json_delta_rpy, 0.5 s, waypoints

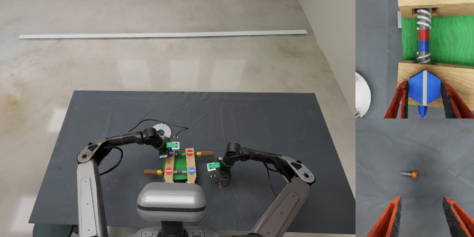R 330 -243 128, -17 9 -98, 99 4 -16, 42. L 445 36 147, 0 -34 -94, -100 1 0, 32. Camera 52 -24 1212, 50 1 -87, -1 -100 -2

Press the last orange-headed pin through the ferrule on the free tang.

{"right": {"position": {"x": -13.1, "y": -4.0, "z": -65.0}, "rotation": {"roll": -4.3, "pitch": 2.0, "yaw": 0.5}, "grip": 0.42}, "left": {"position": {"x": -0.1, "y": -0.1, "z": 0.1}, "grip": 0.00}}
